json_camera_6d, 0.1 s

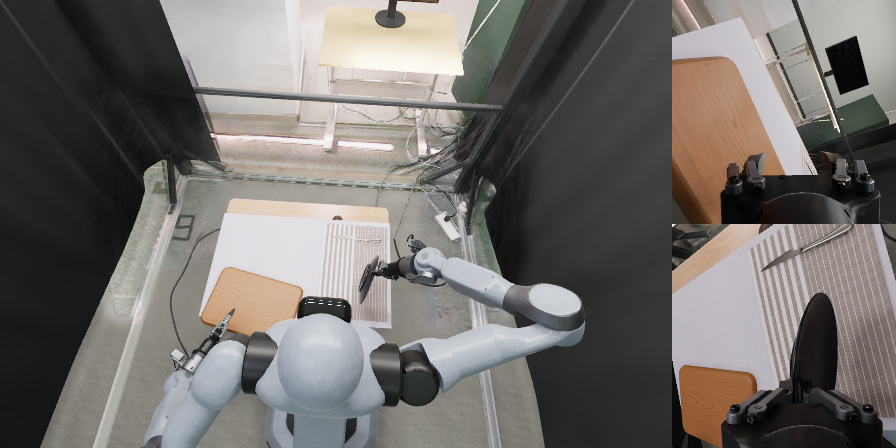R 134 185 1265, -52 22 82, 79 50 36, 7. L -402 343 1296, 41 -68 61, 40 -47 -79, 64. Camera 1417, 3 -48 -88
{"right": {"position": [0.134, 0.185, 1.265], "rotation": [0.333, -0.835, 0.438, 0.786, 0.502, 0.361], "gripper": 0.007}, "left": {"position": [-0.402, 0.343, 1.296], "rotation": [-0.820, -0.566, -0.083, 0.401, -0.465, -0.789], "gripper": 0.064}}

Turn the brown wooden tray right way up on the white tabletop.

{"right": {"position": [0.141, 0.160, 1.275], "rotation": [0.228, -0.872, 0.434, 0.871, 0.382, 0.308], "gripper": 0.000}, "left": {"position": [-0.401, 0.383, 1.291], "rotation": [-0.895, -0.445, -0.014, 0.259, -0.494, -0.830], "gripper": 0.058}}
